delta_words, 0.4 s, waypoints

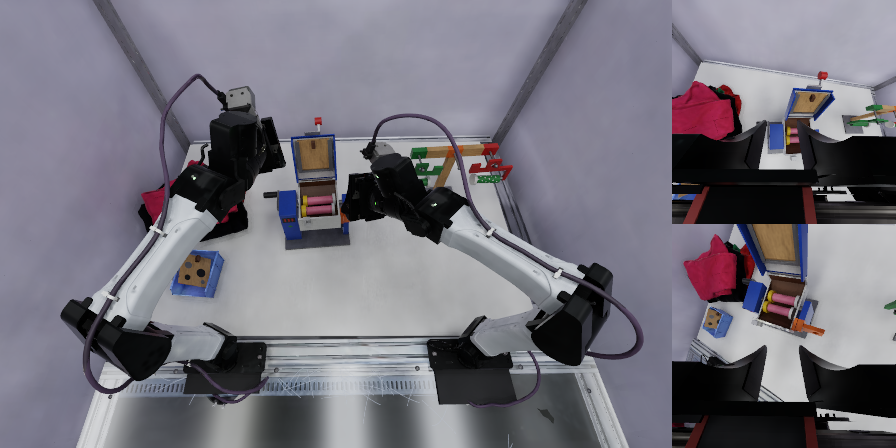R 33 613 414, -50 59 64, 87 32 38, 49. L -161 509 496, 3 38 92, 98 -18 4, 49. Camera 860, -1 86 51, 100 2 0

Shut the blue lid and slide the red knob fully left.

R right 22 down 9 away 5 cw 32 tipleft 33 close 1 L right 39 up 3 away 48 tipaway 3 ccw 4 tipleft 7 close 1
